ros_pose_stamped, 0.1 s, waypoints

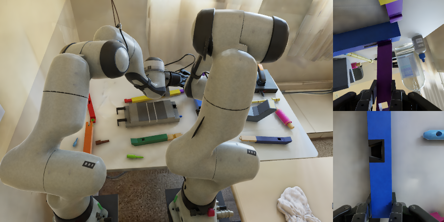R 409 -357 14, 0 0 -100, 8 -100 0, 31. L 609 -333 109, 14 -95 -27, 97 8 23, 26. Camera -317 -1 922, 66 -13 -74, -12 -99 7
right_pose: {position: {x: 0.4086, y: -0.3573, z: 0.0140}, orientation: {x: -0.999, y: -0.041, z: -0.002, w: 0.002}}
right_gripper: {position: 0.0313}
left_pose: {position: {x: 0.6085, y: -0.3328, z: 0.1088}, orientation: {x: 0.587, y: 0.536, z: -0.337, w: 0.504}}
left_gripper: {position: 0.0262}

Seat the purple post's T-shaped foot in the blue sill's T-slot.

right_pose: {position: {x: 0.4090, y: -0.3577, z: 0.0137}, orientation: {x: -0.999, y: -0.039, z: -0.001, w: 0.002}}
right_gripper: {position: 0.0001}
left_pose: {position: {x: 0.6107, y: -0.3303, z: 0.1079}, orientation: {x: 0.594, y: 0.524, z: -0.343, w: 0.504}}
left_gripper: {position: 0.0000}
